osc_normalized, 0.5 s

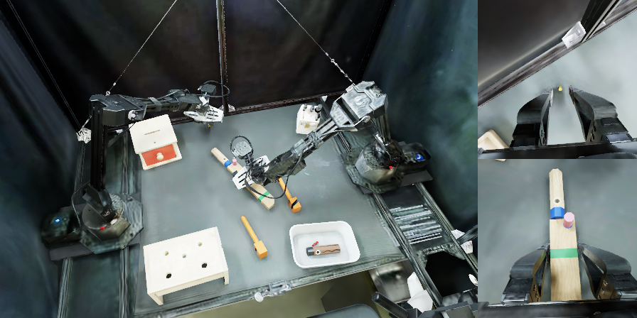R 97 15 20, 63 31 -71, 45 -89 1, 41. L 365 87 31, 42 -22 -88, -48 -88 -1, 25. Camera -510 150 905, 60 -13 -79, -22 -97 -1

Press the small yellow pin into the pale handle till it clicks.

[0.000, 0.000, 0.000, 0.000, 0.000, 0.000, 0.16, -0.003, 0.000, 0.003, 0.000, 0.000, 0.000, 0.18]
